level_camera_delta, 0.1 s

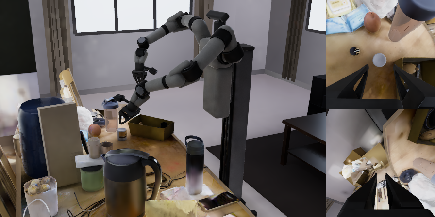R -141 633 2169, 0 100 -1, -36 -1 -93, 21. L -204 729 1813, -46 84 28, 47 -4 88, 63. Camera 845, 0 34 94, 100 0 0

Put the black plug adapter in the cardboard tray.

R500500500500500500499 L479511471500495508501
